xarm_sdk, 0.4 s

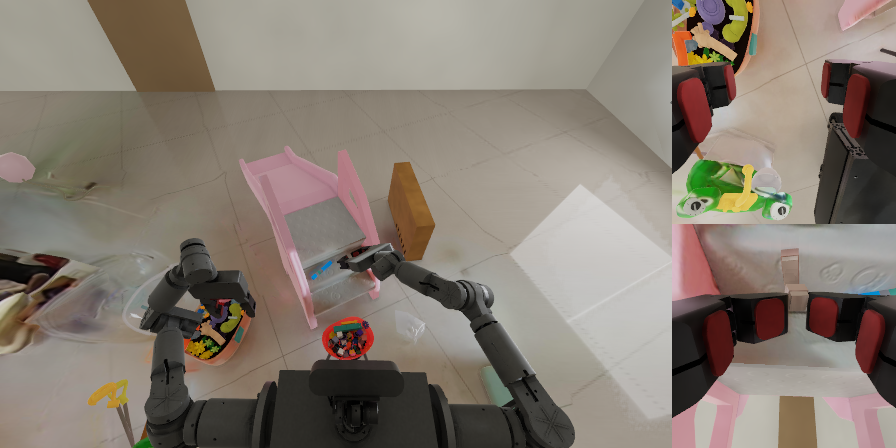R 729 -19 397, 52 34 -78, -55 83 0, 2. L 384 441 520, 1 2 -100, 1 -100 -2, 106. Camera -65 25 1623, 63 2 -77, 2 -100 -1
right.set_servo_cartesian([728.5, -19.3, 397.4, 179.9, 38.4, -146.6])
right.set_gripper_position(18)
left.set_servo_cartesian([384.5, 440.6, 520.3, -179.1, -0.6, 0.4])
left.set_gripper_position(850)

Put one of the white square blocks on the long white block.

right.set_servo_cartesian([725.4, -18.5, 379.9, 180.2, 38.5, -146.4])
right.set_gripper_position(0)
left.set_servo_cartesian([384.6, 440.5, 520.5, -179.2, -0.6, 0.4])
